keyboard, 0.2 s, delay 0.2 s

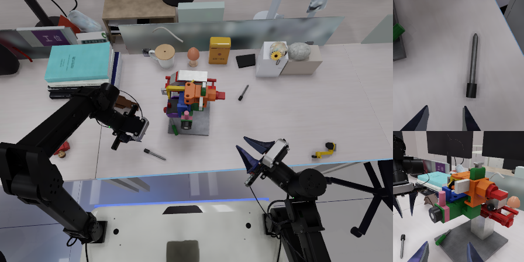R 140 547 192, -74 -1 68, 68 3 74, 34. L -197 702 273, 52 84 -15, -34 4 -94, 30. Camera 793, 1 92 39, 100 -1 0

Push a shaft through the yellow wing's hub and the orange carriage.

L> a3 f4 s3 e1 j1
